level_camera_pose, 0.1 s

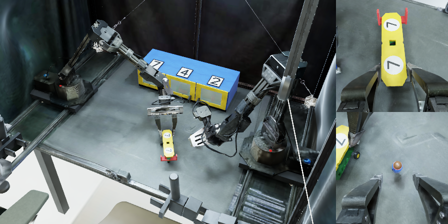R 127 1015 946, -30 71 63, 90 -1 44, 46. L -1 1027 975, 7 57 -82, -100 1 -8, 40. Camera 1076, 0 68 73, 100 0 0
R532754486470571563590499544046 L500757494507557418400501492040

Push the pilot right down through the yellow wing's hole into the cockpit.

L499758494506558419400500492000
